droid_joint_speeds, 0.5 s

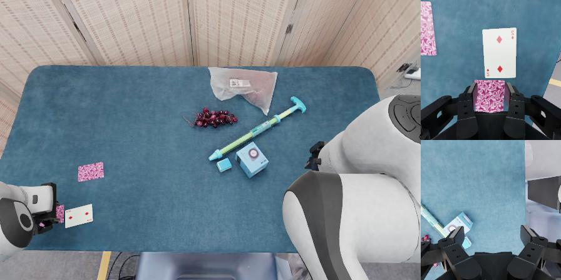R joints -1 -40 2 -152 1 114 50, 340 -241 307, 2 -1 -100, -100 7 -2, 79. L joints 18 0 17 -163 -1 164 68, 304 459 57, 3 1 -100, -97 -23 -3, 40. Camera 207 -26 864, 39 1 -92, 2 -100 -1

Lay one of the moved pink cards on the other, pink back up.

[0.05, 0.30, 0.11, 0.19, 0.24, -0.02, 0.37, 0.16, -0.02, 0.00, -0.03, -0.03, -0.01, 0.02, -0.06, 0.07]
